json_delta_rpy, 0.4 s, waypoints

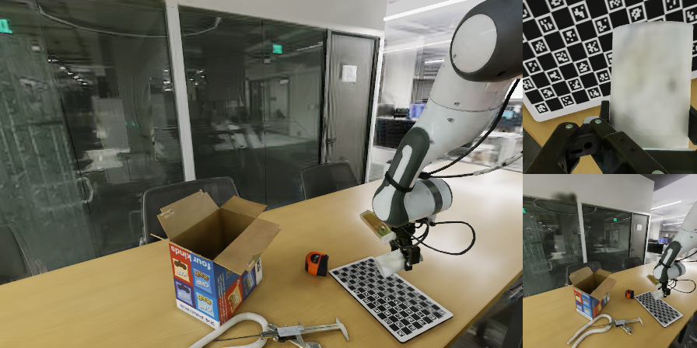R 519 -242 90, -3 -16 -99, 94 -33 3, 67. Camera 62 431 608, 88 -38 -30, -40 -91 -3

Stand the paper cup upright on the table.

{"arm": {"position": {"x": -6.6, "y": -53.1, "z": 13.3}, "rotation": {"roll": -28.5, "pitch": 7.7, "yaw": -1.3}}}
